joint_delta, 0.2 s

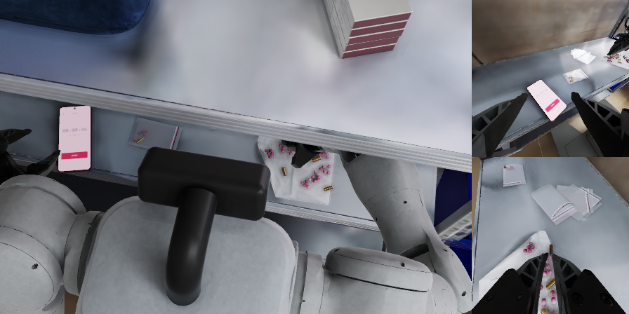R joints -75 -60 54 -79 -10 23 53, 401 -79 25, 16 53 -83, 95 -30 0, 12. L joints 121 -84 -142 -102 6 8 -73, 254 399 139, 74 -33 -59, -41 -91 0, 82. Camera -87 -63 1232, 33 6 -94, 19 -98 0

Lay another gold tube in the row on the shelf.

R518488489524495492504499
